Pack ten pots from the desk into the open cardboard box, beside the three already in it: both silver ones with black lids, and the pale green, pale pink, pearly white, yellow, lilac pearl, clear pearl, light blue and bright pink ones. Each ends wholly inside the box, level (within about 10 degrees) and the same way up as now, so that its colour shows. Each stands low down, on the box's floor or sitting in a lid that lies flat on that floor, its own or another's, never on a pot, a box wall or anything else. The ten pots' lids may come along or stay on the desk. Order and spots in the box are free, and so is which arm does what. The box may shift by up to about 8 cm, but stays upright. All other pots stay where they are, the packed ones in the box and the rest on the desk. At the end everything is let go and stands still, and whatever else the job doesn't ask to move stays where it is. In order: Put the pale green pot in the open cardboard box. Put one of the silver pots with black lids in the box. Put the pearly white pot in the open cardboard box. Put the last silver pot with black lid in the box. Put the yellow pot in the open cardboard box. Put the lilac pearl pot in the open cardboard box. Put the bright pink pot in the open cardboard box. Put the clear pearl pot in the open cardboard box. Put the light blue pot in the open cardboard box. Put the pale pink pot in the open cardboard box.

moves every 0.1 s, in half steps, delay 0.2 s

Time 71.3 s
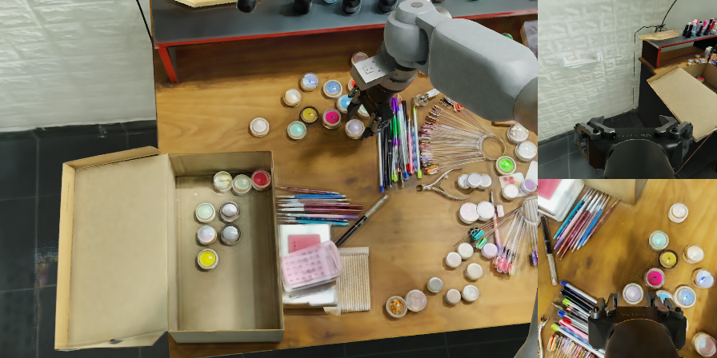C571 R544798379479597487452501588048e602678325 L362734279522559578596501472102e410703160

hold
R500498502500500500494
R500498502500500500494
R500498500500500500488
R498498500500500500488
R498500500500500500488
R500500500500500500488
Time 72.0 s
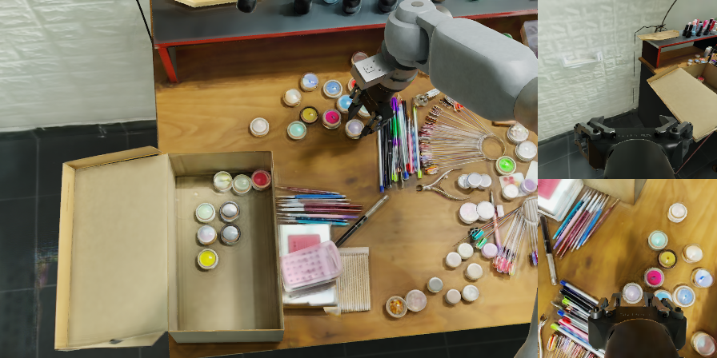C571 R544797379479597488452501588036e602678325 L362734279522559578596501472102e410703160

R500500500500500500494
R500500500500500500494
R500482500500500500494
R500464500500500500504
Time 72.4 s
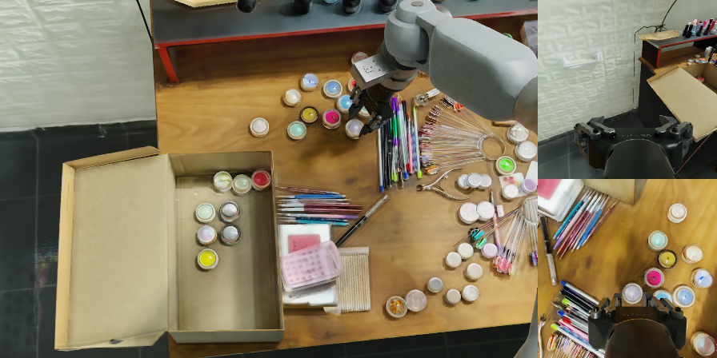C571 R544797379479597487452501588036e602676324 L362734279522559578596501472102e410703160

R497438497
R492424492502498500500
R474420478502494500500
R465424465500494500500
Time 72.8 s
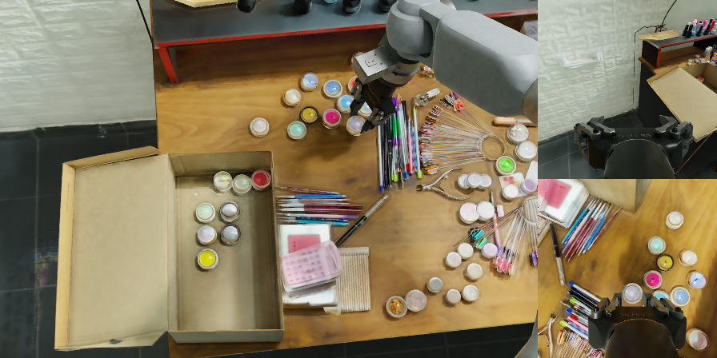C571 R543787378479597487451501587036e604671323 L362734279522559578596501472102e410703160

R454434452500494502500
R450440449500494500500
R471466466
R489488487
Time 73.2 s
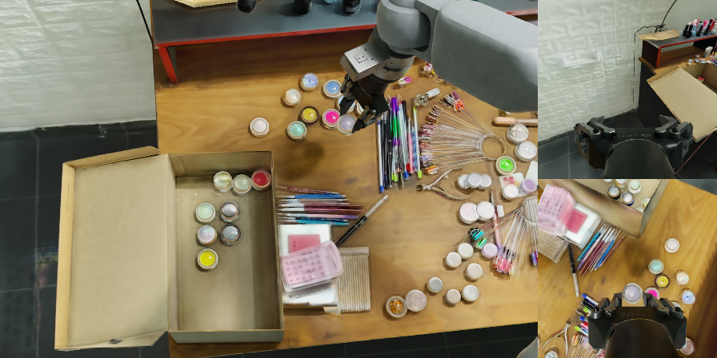C571 R534773369480597486447501585036e606663321 L362734279522559578596501472102e410703160

hold
hold
hold
hold
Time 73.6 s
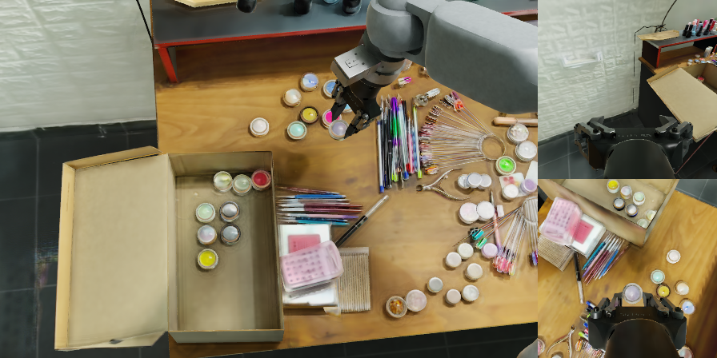C571 R533772368480597486446501584036e606661321 L362734279522559578596501472102e410703160

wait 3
R482488481500496500500
R464474461500494500500
R461472464501494502500
R457474463501492502500
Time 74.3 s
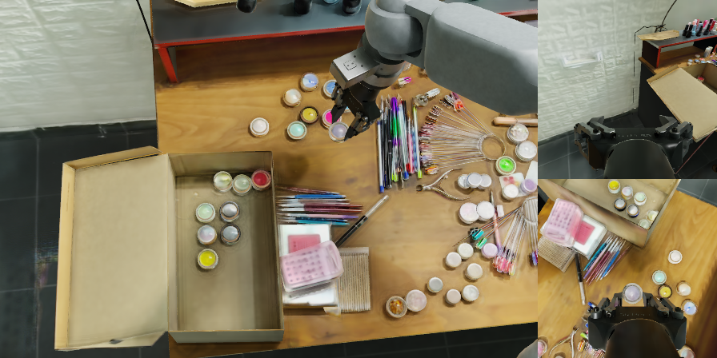C571 R531770364481597486446501584036e606659321 L362734279522559578596501472102e410703160

R455476455500492500500
R445472446500490502500
R465482467500494502500
R467486467500494500500
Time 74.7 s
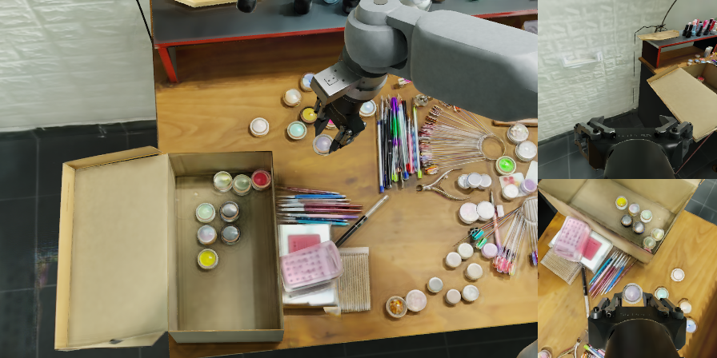C571 R523766356480597485442501581036e604656320 L362734279522559578596501472102e410703160

R457486457500494500500
R443482444500490502500
R465488465502494500500
R465492465502494500500
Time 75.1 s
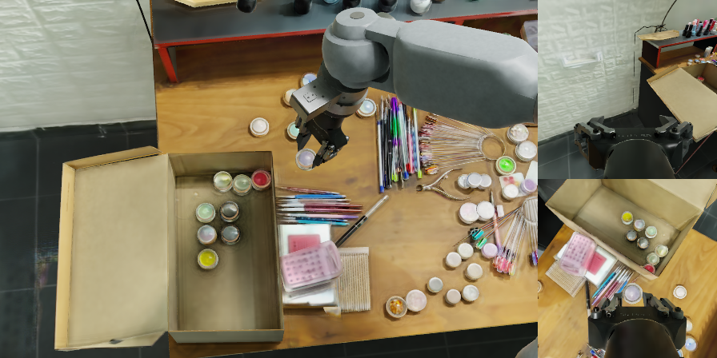C571 R515763348481597484438501579036e601654321 L362734279522559578596501472102e410703160

R455492455500492500500
R444490442500490502500
R465492465
R467496464500494500500
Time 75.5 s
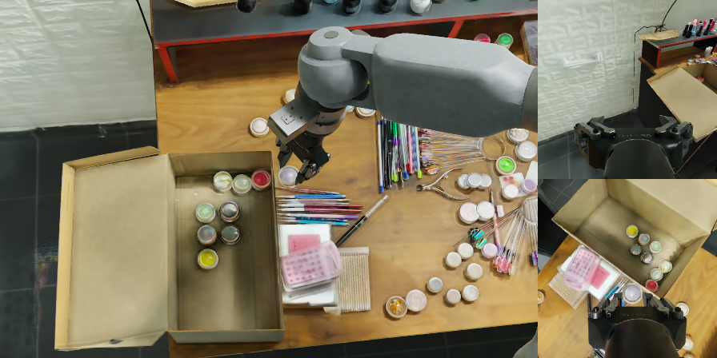C571 R507762339481597484435500576036e597653321 L362734279522559578596501472102e410703160

R457500455500494500500
R444500440500490500500
R466500463
R466508463498494500500
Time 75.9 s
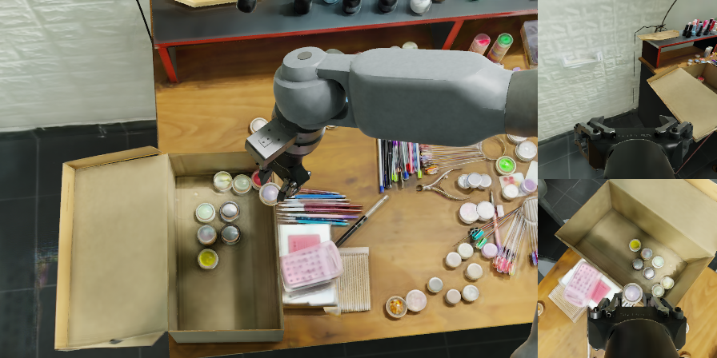C571 R499762330482597484432500573036e591653323 L362734279522559578596501472102e410703160

R459518457498496501500
R450524443498492501500
R469514464
R474526469
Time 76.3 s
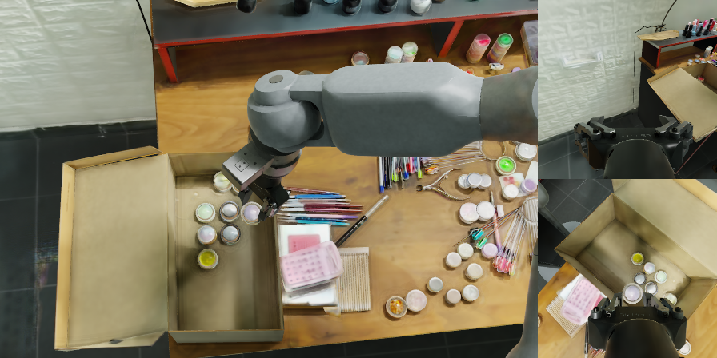C571 R492766323483597482429500571036e585655324 L362734279522559578596501472102e410703160

R470544470500496500500
R467556457498492500500
R476564472
R485570484
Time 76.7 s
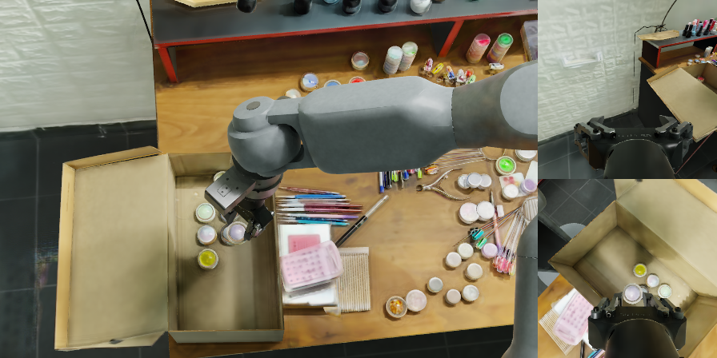C571 R486774317483597482427500568036e579660326 L362734279522559578596501472102e410703160

R493568488
R496544491
R497536495
R496536501
